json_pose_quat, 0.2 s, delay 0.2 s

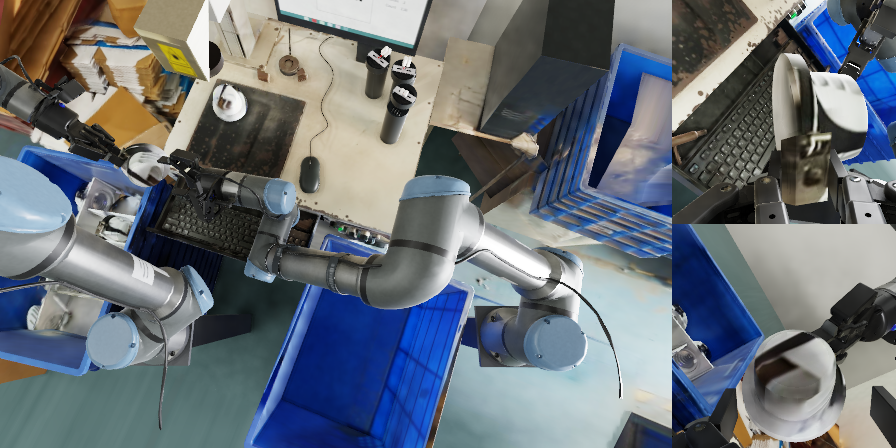R 378 409 219, 22 96 -17, 53 2 85, 88. L 424 530 214, -36 -68 -64, -73 -21 64, 31. Camera 70 2 979, 24 0 -97, 1 -100 0
{"right": {"position": [0.378, 0.409, 0.219], "rotation": [0.097, -0.284, -0.709, -0.638], "gripper": 0.088}, "left": {"position": [0.424, 0.530, 0.214], "rotation": [0.426, 0.778, -0.461, 0.020], "gripper": 0.031}}

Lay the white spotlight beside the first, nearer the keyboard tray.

{"right": {"position": [0.381, 0.426, 0.214], "rotation": [0.097, -0.284, -0.710, -0.637]}, "left": {"rotation": [0.428, 0.777, -0.462, 0.019], "gripper": 0.001}}
